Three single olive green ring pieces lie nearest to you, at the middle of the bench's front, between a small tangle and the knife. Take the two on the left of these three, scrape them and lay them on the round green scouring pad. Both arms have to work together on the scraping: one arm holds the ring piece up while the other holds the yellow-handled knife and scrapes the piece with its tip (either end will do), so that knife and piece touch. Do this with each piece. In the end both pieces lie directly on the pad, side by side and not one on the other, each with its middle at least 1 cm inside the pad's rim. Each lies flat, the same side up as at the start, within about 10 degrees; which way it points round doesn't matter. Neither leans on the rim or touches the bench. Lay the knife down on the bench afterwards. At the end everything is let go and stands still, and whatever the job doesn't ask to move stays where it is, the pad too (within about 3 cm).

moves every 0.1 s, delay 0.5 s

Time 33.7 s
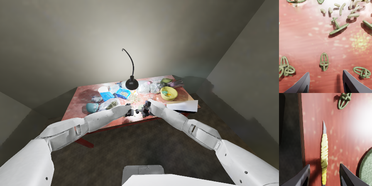C546 R514701360476597495481500598039e596625283 L475702363498597524599500511043e406608278 E500547

R501504500500499500500 L499504504
R501509500500498500500 L497509508
R501511499 L497511506
R500511499 L501511500
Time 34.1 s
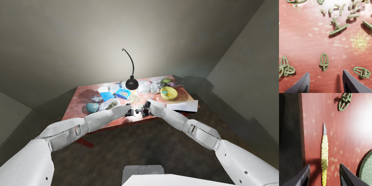C546 R513701359475597495480500598039e596625283 L475702363498597524599500511043e407608278 E500547

R500508499 L502509498
R500506500 L502507498
R500504500 L501506498e502496504
R500504500 L500506498e501495504
R500502500500500500461 L500503499500500500465
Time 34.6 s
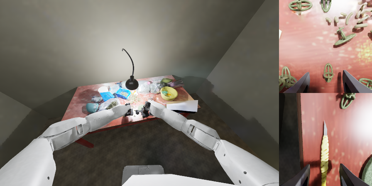C546 R513705359476597495479500598039e594626282 L474706366498597525599499512043e408608279 E500547

R499501500500500500461 L500501500500500500465
R499501504502500500477 L502500499500500499481
R499501506503500500490 L502499499
R499501506503500500490 L502500498499500500495
